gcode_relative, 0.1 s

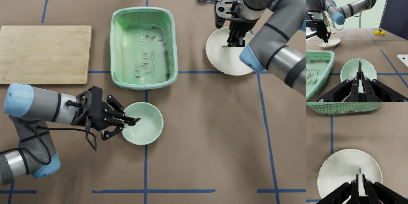R 698 -310 35, 2 1 -100, 100 -1 2, 16. L 393 39 79, -2 -82 -58, -100 2 0, 11. Camera 189 -18 796, 35 -1 -94, -1 -100 1

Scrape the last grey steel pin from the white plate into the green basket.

T1 G91 G1 X0.5 Y0.9 Z-3.0 A0.0 B0.0 C0.0 S15.6
T2 G91 G1 X0.0 Y0.0 Z0.0 A0.0 B0.0 C0.0 S0.2
